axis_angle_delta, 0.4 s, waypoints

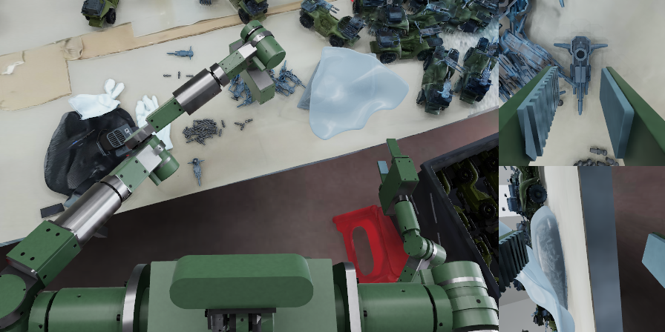R 400 -399 15, 93 0 -37, -37 3 -93, 86. L 576 -31 48, 2 -2 -100, -87 -50 -1, 29. Camera 20 -3 1099, 31 -2 -95, -2 -100 1

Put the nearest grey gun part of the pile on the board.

right position: 0.0 0.0 0.0; rotation: -0.92 0.36 0.16 0.1
left position: 1.0 -2.2 -2.4; rotation: -0.65 -0.75 -0.12 3.4; gripper: 2.8
